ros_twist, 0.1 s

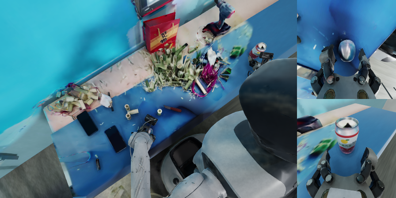R 276 -677 54, 69 -68 -25, -71 -71 1, 101. L 301 209 14, 16 -30 -94, -89 -45 -1, 73. Camera 183 292 1140, 25 -18 -95, -59 -81 0

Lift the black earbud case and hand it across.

right_twist: {linear: {x: 0.003, y: -0.008, z: -0.002}, angular: {x: 0.00, y: 0.00, z: 0.00}}
right_gripper: {position: 0.102}
left_twist: {linear: {x: 0.003, y: 0.003, z: 0.007}, angular: {x: 0.00, y: 0.00, z: 0.00}}
left_gripper: {position: 0.031}
